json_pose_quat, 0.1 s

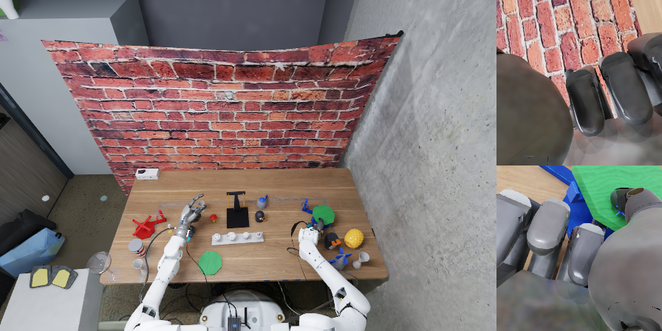R 610 -445 70, 96 -29 -6, 2 -16 99, 6, tips -57 -155 224, -57 -168 224, -30 -139 134, -6 -137 139, 10 -146 127. L 649 186 199, 33 -92 19, 88 23 -42, 95, tips -73 119 217, -77 232 215, -28 153 120, -7 157 116, 12 162 110. Camera -71 -41 1339, 65 0 -76, -2 -100 -1
{"right": {"position": [0.610, -0.445, 0.070], "rotation": [0.517, 0.616, 0.391, 0.448], "gripper": 0.006, "thumb": [-0.057, -0.155, 0.224], "index": [-0.057, -0.168, 0.224], "middle": [-0.030, -0.139, 0.134], "ring": [-0.006, -0.137, 0.139], "little": [0.010, -0.146, 0.127]}, "left": {"position": [0.649, 0.186, 0.199], "rotation": [0.516, 0.243, 0.590, -0.571], "gripper": 0.095, "thumb": [-0.073, 0.119, 0.217], "index": [-0.077, 0.232, 0.215], "middle": [-0.028, 0.153, 0.120], "ring": [-0.007, 0.157, 0.116], "little": [0.012, 0.162, 0.110]}}

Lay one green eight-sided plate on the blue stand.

{"right": {"position": [0.609, -0.445, 0.064], "rotation": [0.515, 0.617, 0.392, 0.446], "gripper": 0.000}}
